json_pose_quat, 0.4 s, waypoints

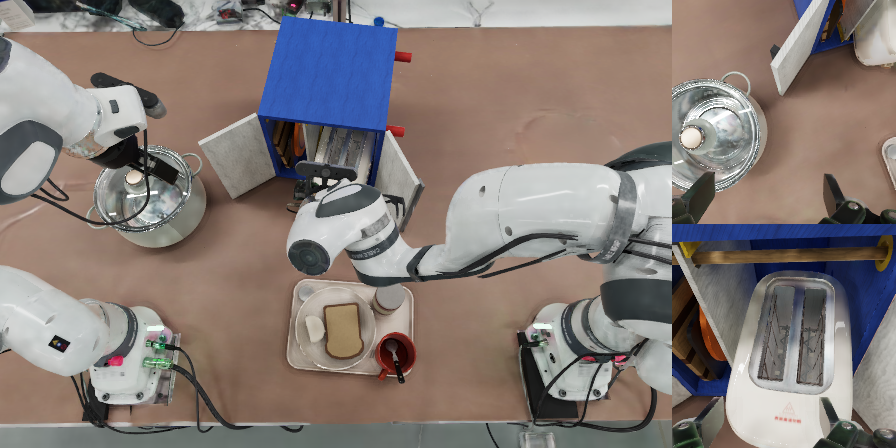R 330 35 188, 72 -10 -69, -14 -99 0, 77. L 265 363 371, 16 -7 -98, -41 -91 0, 85. Camera -89 23 1036, 35 0 -94, -1 -100 0
{"right": {"position": [0.330, 0.035, 0.188], "rotation": [0.026, 0.917, -0.063, 0.393], "gripper": 0.077}, "left": {"position": [0.265, 0.363, 0.371], "rotation": [0.018, 0.974, -0.209, 0.086], "gripper": 0.085}}

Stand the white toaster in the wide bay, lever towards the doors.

{"right": {"position": [0.290, 0.028, 0.157], "rotation": [0.033, 0.904, -0.065, 0.420]}, "left": {"position": [0.265, 0.363, 0.372]}}
